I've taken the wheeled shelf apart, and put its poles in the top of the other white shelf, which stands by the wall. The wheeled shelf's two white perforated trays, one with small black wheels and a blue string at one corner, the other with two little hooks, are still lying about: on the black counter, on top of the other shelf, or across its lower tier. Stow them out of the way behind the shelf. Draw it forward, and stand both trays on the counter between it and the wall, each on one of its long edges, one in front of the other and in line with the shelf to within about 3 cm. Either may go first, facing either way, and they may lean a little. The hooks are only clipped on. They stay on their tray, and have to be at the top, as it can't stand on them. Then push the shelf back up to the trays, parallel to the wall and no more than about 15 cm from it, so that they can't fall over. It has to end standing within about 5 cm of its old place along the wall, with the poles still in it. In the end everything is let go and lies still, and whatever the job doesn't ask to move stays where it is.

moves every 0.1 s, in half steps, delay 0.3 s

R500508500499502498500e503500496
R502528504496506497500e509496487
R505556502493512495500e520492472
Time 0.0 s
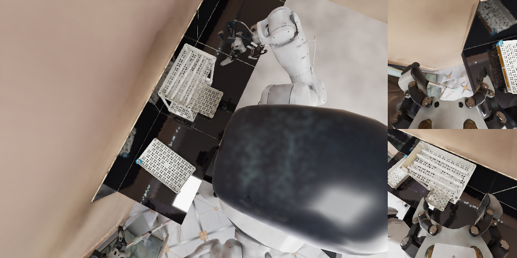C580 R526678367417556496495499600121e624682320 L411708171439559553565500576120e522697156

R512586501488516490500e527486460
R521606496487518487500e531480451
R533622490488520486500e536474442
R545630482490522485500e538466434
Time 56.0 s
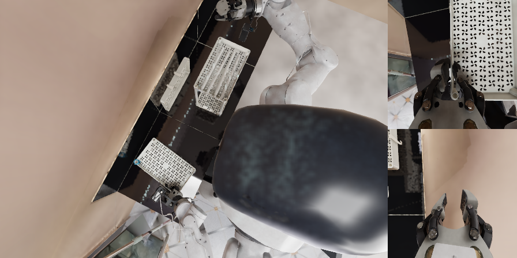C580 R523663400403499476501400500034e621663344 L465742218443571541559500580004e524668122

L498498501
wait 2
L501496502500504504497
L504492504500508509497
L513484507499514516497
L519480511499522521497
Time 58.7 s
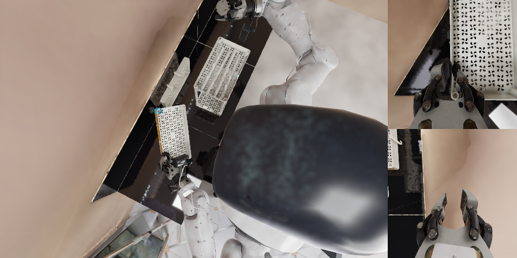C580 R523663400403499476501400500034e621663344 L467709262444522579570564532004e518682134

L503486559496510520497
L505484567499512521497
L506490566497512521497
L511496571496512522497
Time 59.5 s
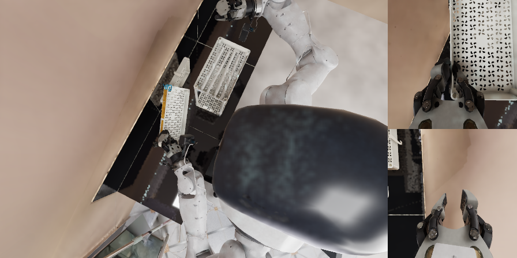C580 R523663400403499476501400500034e621663344 L468702286451510587553582520004e510691153

L526516561495508521497
L529524562495508521497
L532528564495508521497
L520516539497506513497
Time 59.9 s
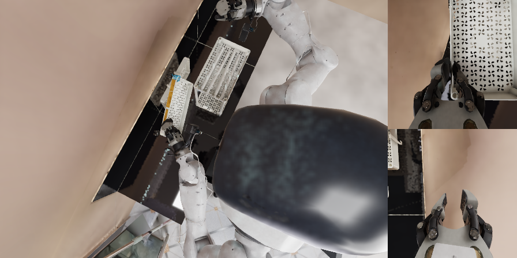C580 R523663400403499476501400500034e621663344 L472703299456506589540590514004e509695164

L521518537496506511497
L526526547494506519497
L540532561493506521497
L525522541496504513497
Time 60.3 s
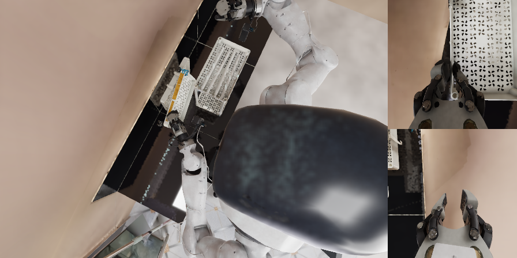C580 R523663400403499476501400500034e621663344 L476707309459503591529595510004e508696173

L524522539496504511497
L523524542496504515497
L529524544496506515497
L522520534496504513497
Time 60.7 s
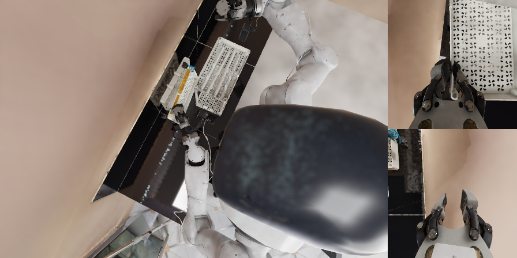C580 R523663400403499476501400500034e621663344 L482712319462502593518598505004e508697182

L516516528496504511497
L513512522497504508497
L511510517498502505497
L512508514498502505497
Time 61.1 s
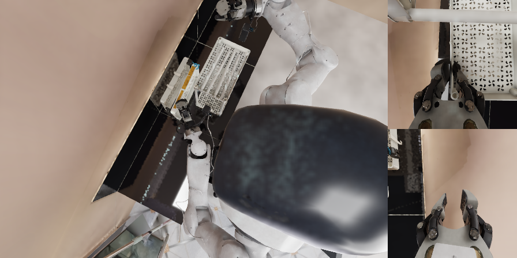C580 R523663400403499476501400500034e621663344 L486716327465501594508600502004e508697190

L511506512
L508506512500500504497
L508506512500502504497
L508508512498502505497
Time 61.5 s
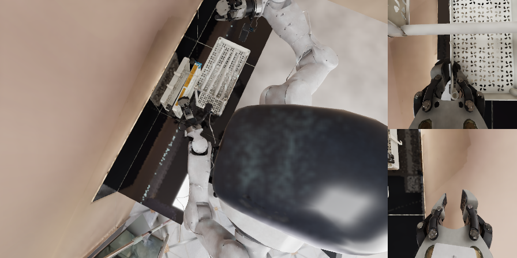C580 R523663400403499476501400500034e621663344 L488717330467501594504600500004e509696194

L506504508
L504502504
hold
hold
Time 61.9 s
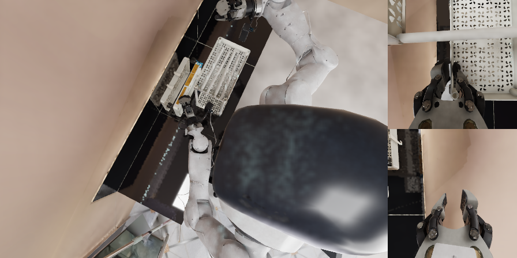C580 R523663400403499476501400500034e621663344 L489719332467501594500600499004e509696196

hold
hold
hold
hold
hold
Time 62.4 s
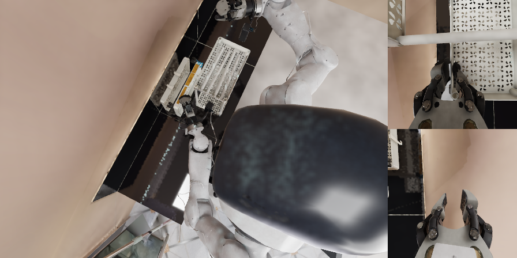C580 R523663400403499476501400500034e621663344 L490719333467501595500600499004e509696197

L496502502
L493506504
L487508505
L485510505
L485508505
L487508505
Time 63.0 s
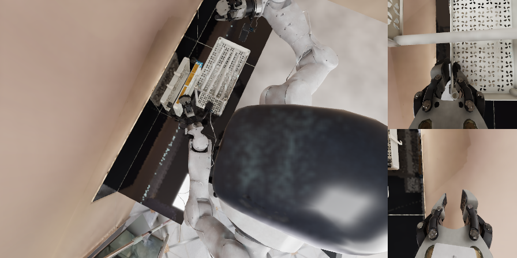C580 R523663400403499476501400500034e621663344 L489720333467500595500600500004e509696198

L488506504
L490508503
L494510501
L496508500
